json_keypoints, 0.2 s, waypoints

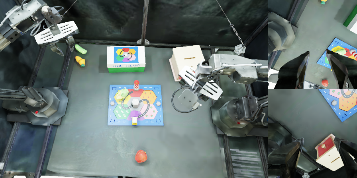R 17 -196 256, 2 3 -100, 60 80 4, 59. L 158 314 281, 0 0 -100, 55 -83 0, 32. Camera -271 19 890, 41 1 -91, 5 -100 1
{"right": {"points": [14.5, -199.8, 376.2, -6.5, -227.9, 254.8, 41.3, -164.8, 257.8]}, "left": {"points": [157.1, 314.0, 401.3, 171.9, 292.6, 281.3, 143.4, 335.6, 281.3]}}

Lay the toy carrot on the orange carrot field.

{"right": {"points": [11.8, -211.1, 380.6, -11.0, -241.7, 260.0, 36.8, -177.5, 261.2]}, "left": {"points": [156.9, 313.9, 401.3, 172.1, 292.1, 281.3, 142.9, 336.0, 281.2]}}
